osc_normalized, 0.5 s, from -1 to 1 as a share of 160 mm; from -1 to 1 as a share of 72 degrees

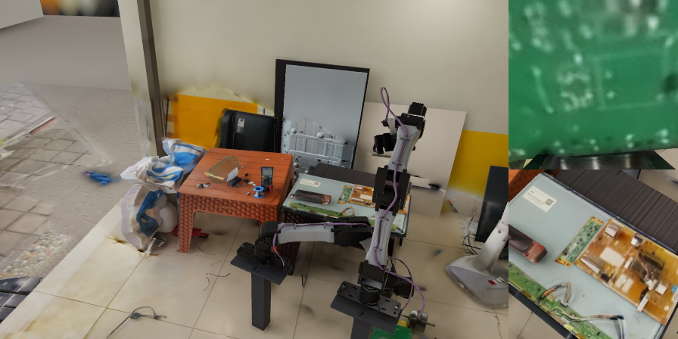R 392 -93 351, 54 52 -67, 69 -72 0, 89. L 212 -211 -295, 4 2 -100, -7 100 1, 34. Camera -1042 -399 1039, 74 45 -49, 52 -85 0

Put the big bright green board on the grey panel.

[0.000, 0.000, 0.000, 0.000, 0.000, 0.000, -1.00, 0.040, 0.195, 0.349, 0.011, -0.016, 0.037, 1.00]
